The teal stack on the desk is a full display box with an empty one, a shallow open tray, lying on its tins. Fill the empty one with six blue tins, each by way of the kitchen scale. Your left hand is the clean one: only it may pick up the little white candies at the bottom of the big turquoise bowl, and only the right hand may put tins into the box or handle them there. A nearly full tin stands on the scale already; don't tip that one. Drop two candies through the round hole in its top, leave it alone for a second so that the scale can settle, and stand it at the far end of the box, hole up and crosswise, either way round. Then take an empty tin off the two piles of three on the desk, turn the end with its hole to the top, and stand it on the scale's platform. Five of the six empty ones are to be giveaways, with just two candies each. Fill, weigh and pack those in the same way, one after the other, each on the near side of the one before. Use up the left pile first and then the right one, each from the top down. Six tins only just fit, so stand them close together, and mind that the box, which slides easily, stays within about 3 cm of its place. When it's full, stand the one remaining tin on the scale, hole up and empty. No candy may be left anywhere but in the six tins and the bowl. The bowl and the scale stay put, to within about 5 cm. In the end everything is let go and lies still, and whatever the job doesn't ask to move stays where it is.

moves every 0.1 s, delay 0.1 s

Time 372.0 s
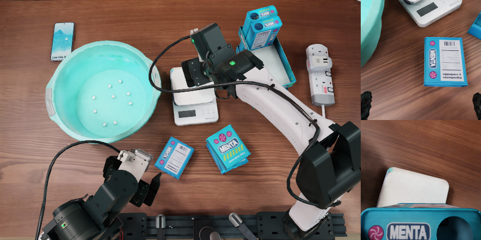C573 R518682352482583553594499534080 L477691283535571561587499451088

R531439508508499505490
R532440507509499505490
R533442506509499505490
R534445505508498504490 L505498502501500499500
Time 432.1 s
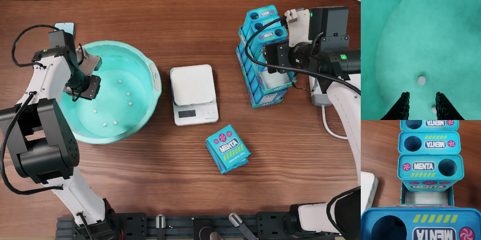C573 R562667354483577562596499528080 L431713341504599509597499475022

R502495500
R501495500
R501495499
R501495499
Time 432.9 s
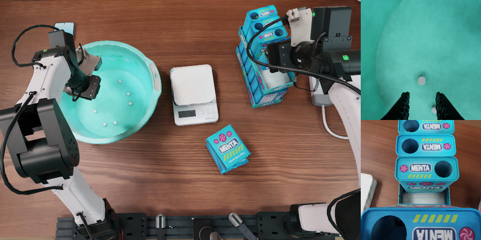C573 R562666354484576563596497528080 L431713341504599509597499475022

hold
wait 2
R500509506498501500490
R501517511
R501524514496501500490
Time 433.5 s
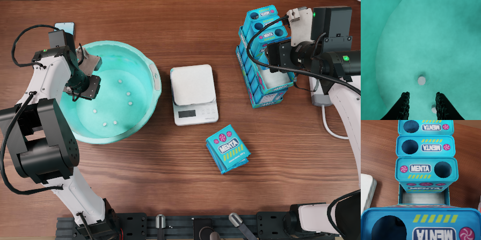C573 R562665355484575565596497528080 L431713341504599509597499475022

R500532514493501500490
R500534512492501500490
R499527511495500500490
R499520508496500500490
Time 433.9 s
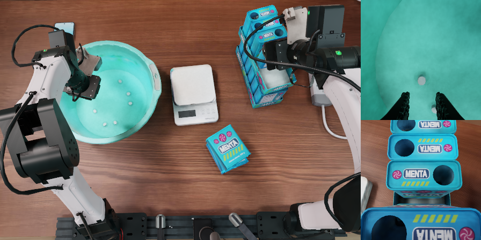C573 R562671359484577562596497528080 L431713341504599509597499475022

R499519506496500500490
R499521506495500500490
R498522507495500500490
R498523507495500500490
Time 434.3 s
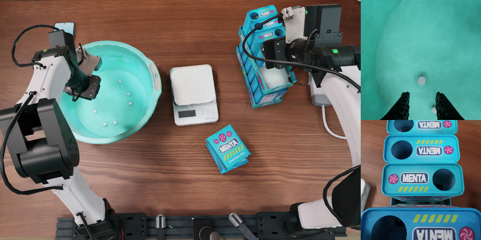C573 R562673360484577562596498528080 L431713341504599509597499475022

R498521507495500500490
R498518505495500500490
R498515504496500500490
R498512504497500500490
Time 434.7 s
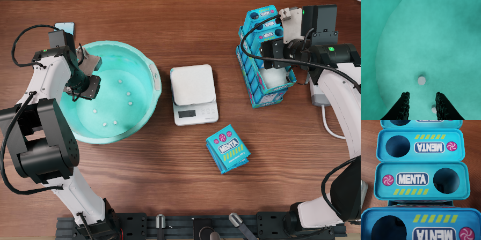C573 R562676361484578560596498528080 L431713341504599509597499475022

R498511503
R498511503
R498511503
R498509503
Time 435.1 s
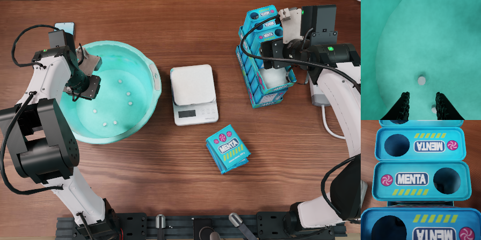C573 R562677361484579559596498528080 L431713341504599509597499475022

R499505502
hold
R500498502
R500498502
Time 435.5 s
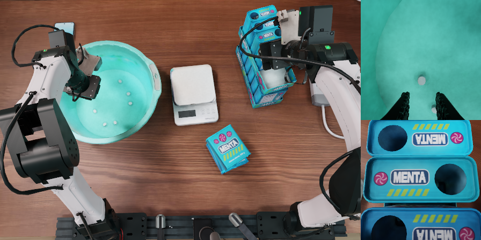C573 R562679361484580558596498528080 L431713341504599509597499475022

R500498502
R499497502
R499497501
R500497502
R500497501
R500498501
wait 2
R500499500500500501514
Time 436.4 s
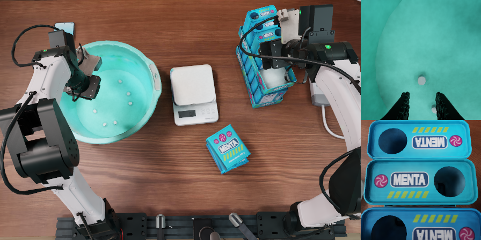C573 R562679362484580558596498528080 L431713341504599509597499475022

R500499500500500501510
R499500500500500501509
hold
R500502499
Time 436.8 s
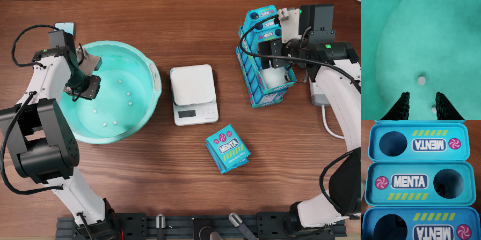C573 R562678362484579559596498528087 L431713341504599509597499475022

R500502499
R500488499 L499484501501496497500
R499474499 L499468502502492494500
R499462500 L514451500500489489500
R499458500 L528437502501488487500
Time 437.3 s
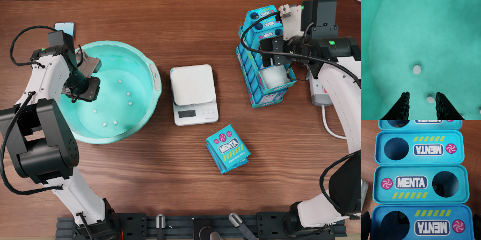C573 R562671362484580558596499528087 L432710338508600502598493480022

R500474499 L538440501502488487540
R500489500 L541447501503488489540
R500502498 L543455499502489490540
R500504497 L532464500502491492527
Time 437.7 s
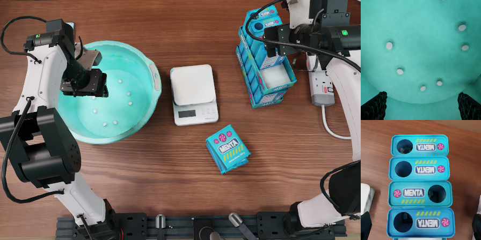C573 R562664362484578560596498528087 L443698334518598497598482492073

R500503498 L532467498502491493515
R500503498 L535467494500490493500
R500502499 L542465491499490492500
L534468495501492493500
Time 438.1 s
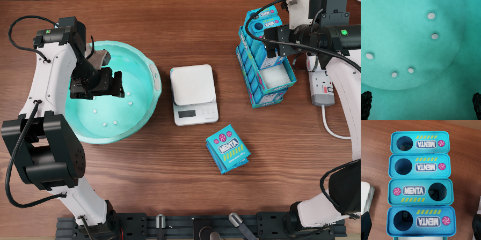C573 R562665362484579559596498528087 L453693330523597491597476501088

L534470495500491494500
L537471492498490494500
L543470489496490494500
L533473494499491494500
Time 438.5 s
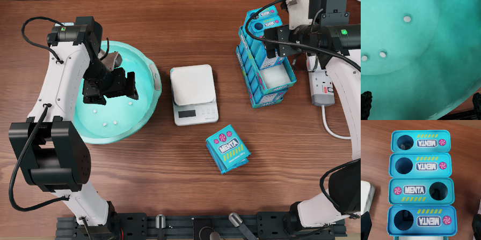C573 R562665362484579559596499528087 L463689325527595485596474509088

L533474494499490495500
L536474490497490495500
L543474486495490495500
L533475491498491495500
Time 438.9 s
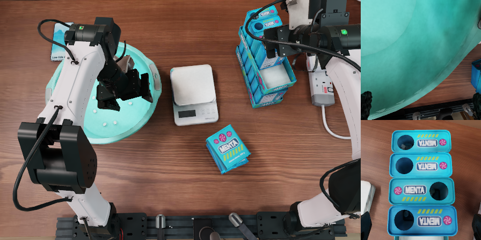C573 R562665362484579559596499528087 L474687321530593479595473518088

L533478491496490496500
L537480489494490497500
L545482485492490498500
L534485490494492497500
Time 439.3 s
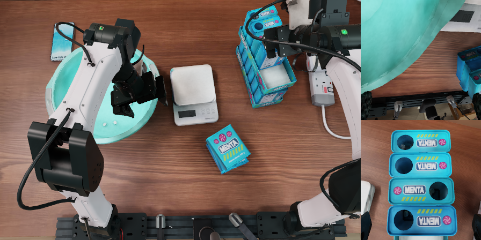C573 R562665362484579559596499528087 L484684316532591474593475527088

L533487490492490498500
L537490489490490499500
L544492485487490500500
L535493488490492500500
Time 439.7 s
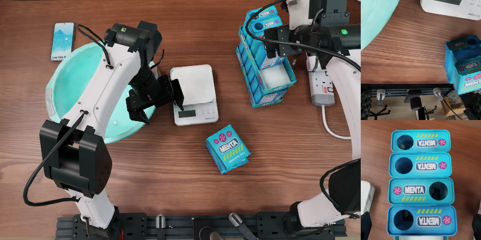C573 R562665362484579559596499528087 L496683311532588466591480536088

L534492489490490501500
L536491487489490502500
L544491483487490502500
L534492487490491501500
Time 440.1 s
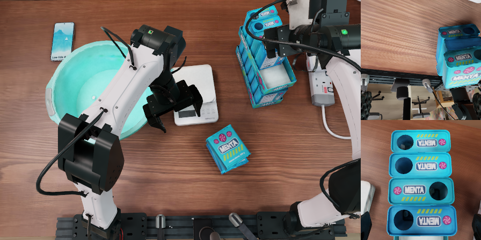C573 R562665362484579559596499528087 L505683307531586459590488542088

L534493488491491502500
L536493486490491503500
L543495483489491504500
L544502481491493503500
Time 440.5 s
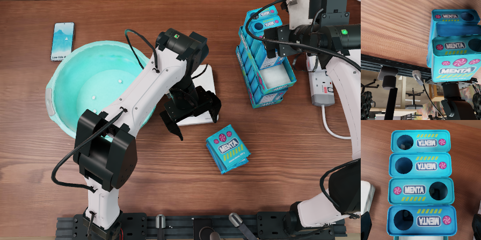C573 R562665362484579559596499528087 L515684303529583453588496548088

L540505483495494501500
L536506486497495500500
L529505487497496500500
L520504489496496501500
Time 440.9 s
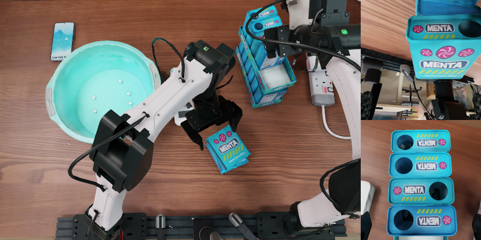C573 R562665362484579559596499528087 L526687298529583452586499550088

L516506492497497500500
L514506494498497499500
L512508493
L510508491497499500500
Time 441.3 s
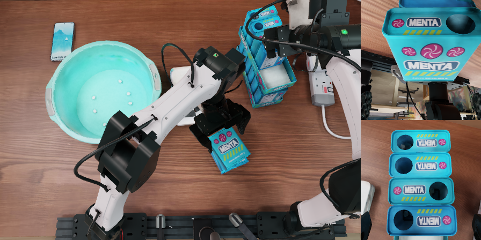C573 R562665362484579559596499528087 L531689298531583453585498552088

L509507492
L508505493
L506506494497499499500
L504507494
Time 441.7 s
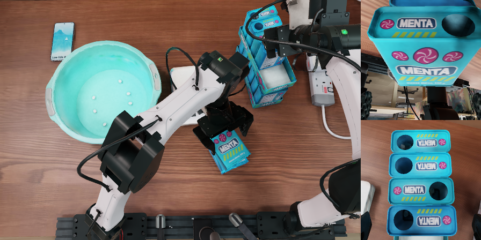C573 R562665362484579558596499528087 L532691297531583454585498552088

L503507494
L503504494
L503501495
L503500495
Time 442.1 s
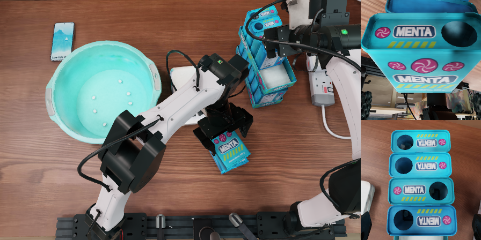C573 R562665362484579558596499528087 L532693297531583453585498553088

L503500494
L503500495
L503500495
L503500495
L502500496
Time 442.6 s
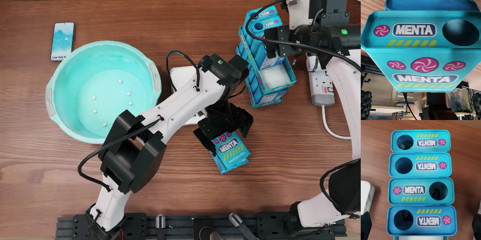C573 R562665362484579558596499528087 L533693296531582452585498553088

L501500498
hold
hold
hold
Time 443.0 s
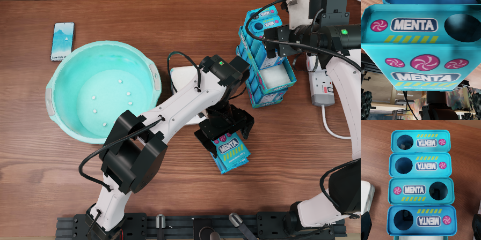C573 R562665362484579558596499528087 L533693296532581451585499553088

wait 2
L501508501
L502517502501499500500
L500523501
L498524499
L498519498
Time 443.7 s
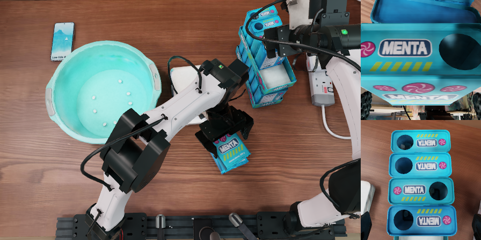C573 R562665362484580558596499528087 L534699296532582452584498554088

L499514499
L499507499
L499503500
L499502500500500500460
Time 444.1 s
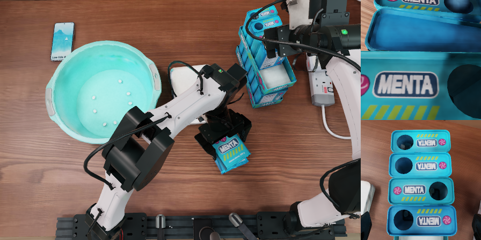C573 R562665362484580558596499528087 L534702296532582452584499554088

L499501500500500500460
L499501500500500500460
L499501500500500500460
L499501500500500500460
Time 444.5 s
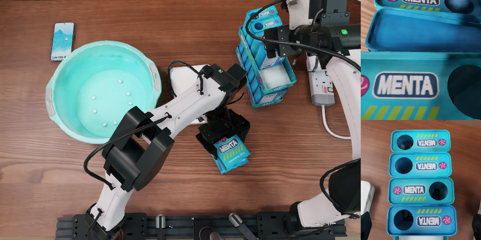C573 R562665362484580558596499528087 L534702296532582452584498554080

L500487505504500500490
L500472509508501500490
L498467511513502502490
L498463512517502504490
L496461518522503506490
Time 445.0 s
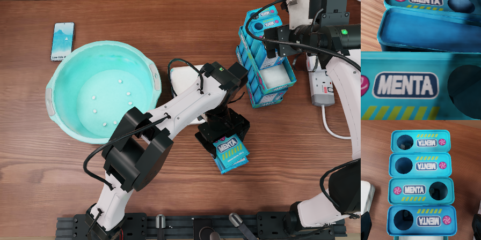C573 R562665362484580558596499528087 L532700296527585455585501552080

L493458524526503507490
L490461534529505508490
L486463538530506509490
L484466541531505509490
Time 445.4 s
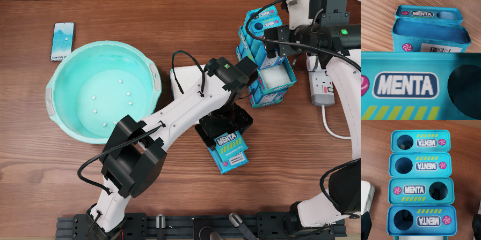C573 R562665362484580558596499528087 L530693302517594472587499549080

L482468542531505510490
L480468546531503510490
L480467551531502509490
L483469543526501506490
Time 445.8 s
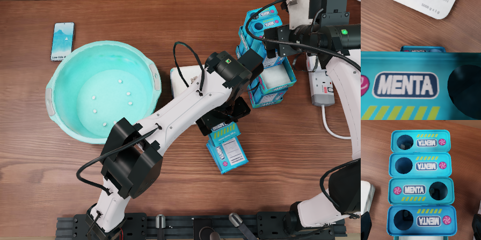C573 R562665362484580558596499528087 L525691312505600493589499545080

L479474543525500508490
L474478545526499511490
L471477549528499512490
L469476549529499514490
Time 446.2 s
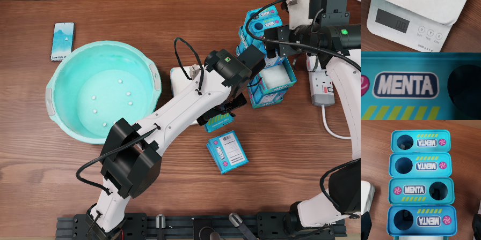C573 R562665362484580558596499528087 L521691325495599516589498545080

L468483546527499517490
L468488545526498519490
L468488545527497519490
L467488544527496519490
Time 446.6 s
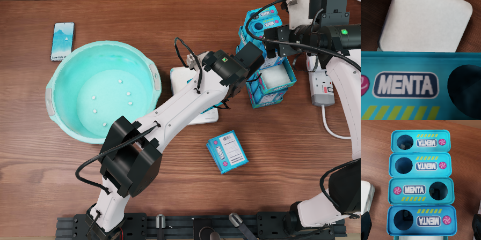C573 R562665362484580558596499528087 L517691336484592536589498545080

L467490541526496520490
L467491539526495520490
L475494532525496520490
L483498525524497521490
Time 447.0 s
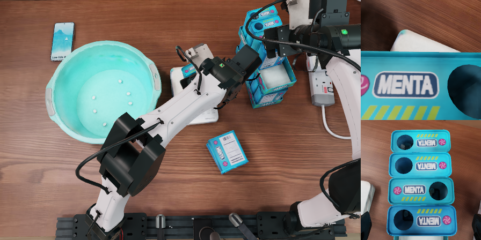C573 R562665362484580558596499528087 L512693347472578557588496548080

L487502517520496517490
L488503510516495514490
L492500505513496510490
L494495505511496507490
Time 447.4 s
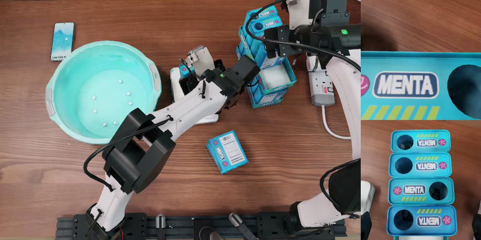C573 R562665362484580558596499528087 L509698351463565566587498550080

L494495504508497506490
L495496504506497505490
L496498503505498505490
L496499503505498504490
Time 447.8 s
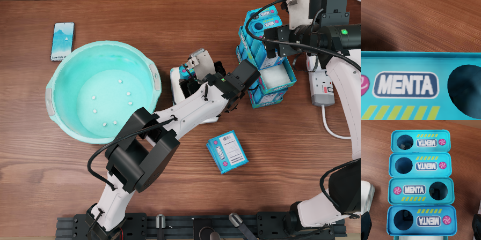C573 R562665362484580558596499528087 L509700352461563567586499551080

L497499503505498504490
L497496503505499504490
L497494503505499503490
L497491502504499504490
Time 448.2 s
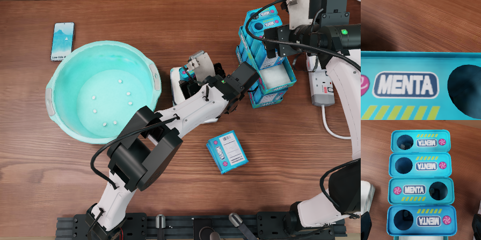C573 R562665362484580558596499528087 L509703352461562568586498551080

L497490502504499504490
L497489503504499503490
L497489503504499504490
L498490502504499503490
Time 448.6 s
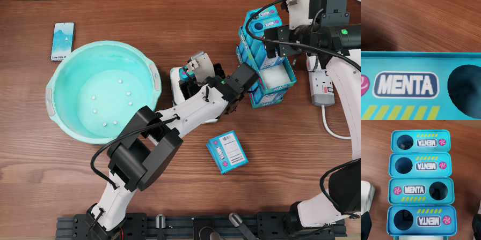C573 R562665362484580558596499528087 L508702352460561568586499552080

L499491502503499502490
L500493501
L500495502
L502495502
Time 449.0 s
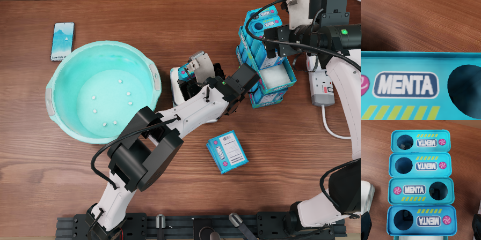C573 R562665362484580558596499528087 L508701352457558569585500552080

L502496502
L502496502
L502497502
L502498501
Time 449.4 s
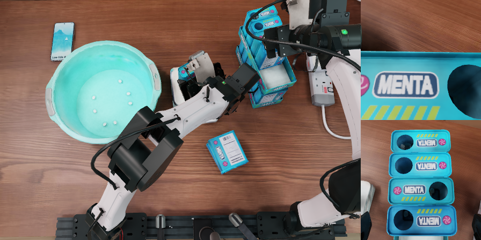C573 R562665362484580558596499528087 L508701352458558569585500552080

L501498501
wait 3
L500504500
L500509500
L500512500
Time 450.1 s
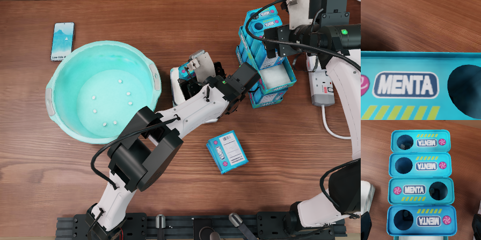C573 R562665362484580558596499528087 L508700353458558570585498552080

L499516499
L498518498
L496521496497501502490
L495520495497501503490
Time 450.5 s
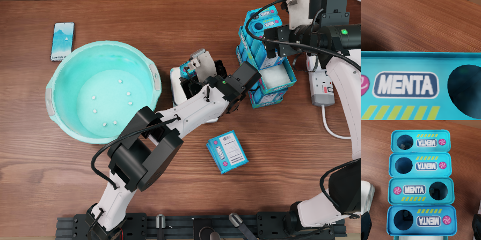C573 R562665362484580558596499528087 L510700354460557572585495552080

L494520494496501503490
L494518494496501504514
L494517494496501504510
L494517494496501504508
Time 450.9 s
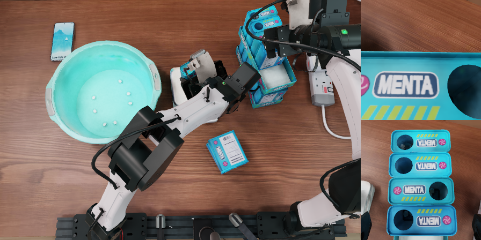C573 R562665362484580558596499528087 L510701354460557572585494552088

L494518494496501504500
L495515495496500503500
L497511497497500502500
L496492499499500498500
